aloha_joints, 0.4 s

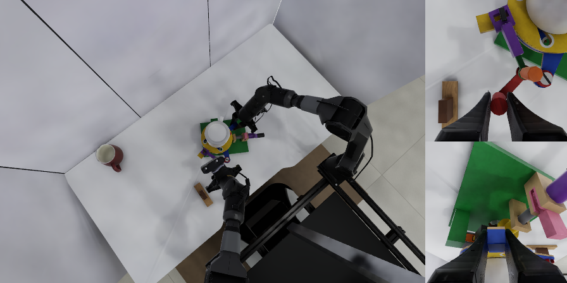R joints 18 118 -77 38 48 85, 379 -92 90, 5 51 -86, -100 7 -1, 18. L joints -50 96 -54 27 39 -64, 269 86 111, 37 -3 -93, -8 -100 0, 18. Camera 240 140 1022, 15 -12 -98, -63 -78 0
[-0.872, 1.680, -0.940, 0.478, 0.678, -1.117, 0.18, 0.310, 2.054, -1.347, 0.668, 0.845, 1.489, 0.18]

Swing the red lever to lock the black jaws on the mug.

[-0.783, 1.663, -0.922, 0.373, 0.574, -0.757, 0.03, 0.310, 2.054, -1.347, 0.668, 0.845, 1.490, 0.04]
